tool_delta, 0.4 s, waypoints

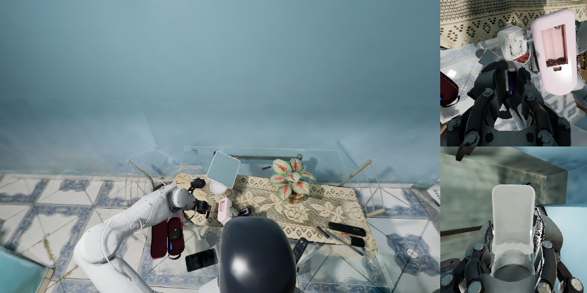R 2 1014 498, -56 -61 56, -74 67 -1, 58. L -89 994 501, 48 85 22, 86 -42 -28, 11. Camera 1281, -2 74 68, 100 3 0

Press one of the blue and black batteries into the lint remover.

R500500500500500500459 L510546491500507469489
